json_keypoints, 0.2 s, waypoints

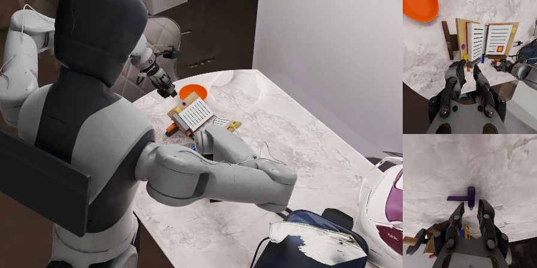R 319 -158 16, -2 3 -100, -63 78 3, 32. L 490 91 218, 22 -48 -85, -28 -86 41, 15. Camera -613 -669 1398, 60 35 -72, 50 -87 0
{"right": {"points": [321.2, -161.5, 135.5, 335.4, -178.7, 14.8, 302.4, -138.3, 16.4]}, "left": {"points": [463.9, 148.1, 320.2, 485.5, 75.4, 225.6, 495.5, 105.8, 211.1]}}

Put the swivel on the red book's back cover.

{"right": {"points": [321.6, -161.2, 135.4, 325.7, -165.7, 15.1, 313.0, -150.2, 15.8]}, "left": {"points": [464.2, 148.2, 320.4, 485.8, 75.8, 225.7, 495.5, 105.3, 211.5]}}
